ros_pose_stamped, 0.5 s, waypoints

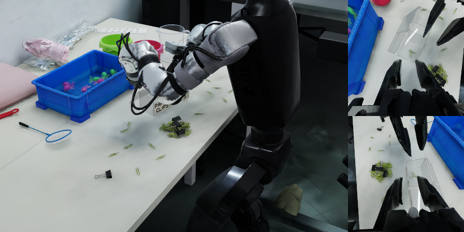R 274 -49 92, 24 72 -65, 94 -33 -2, 32. L 317 19 94, 12 -57 -81, -98 -21 0, 32. Camera -390 1056 759, 43 -74 -52, -86 -51 0
right_pose: {position: {x: 0.2736, y: -0.0486, z: 0.0923}, orientation: {x: -0.744, y: -0.524, z: -0.333, w: 0.248}}
right_gripper: {position: 0.0317}
left_pose: {position: {x: 0.3168, y: 0.0194, z: 0.0941}, orientation: {x: 0.739, y: -0.601, z: 0.237, w: 0.191}}
left_gripper: {position: 0.0316}

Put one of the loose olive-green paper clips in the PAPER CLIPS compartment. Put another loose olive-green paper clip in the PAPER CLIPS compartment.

right_pose: {position: {x: 0.1777, y: -0.0622, z: 0.0433}, orientation: {x: -0.865, y: -0.377, z: -0.303, w: 0.135}}
right_gripper: {position: 0.0328}
left_pose: {position: {x: 0.3297, y: 0.0949, z: 0.0371}, orientation: {x: 0.851, y: -0.485, z: 0.175, w: 0.103}}
left_gripper: {position: 0.0322}
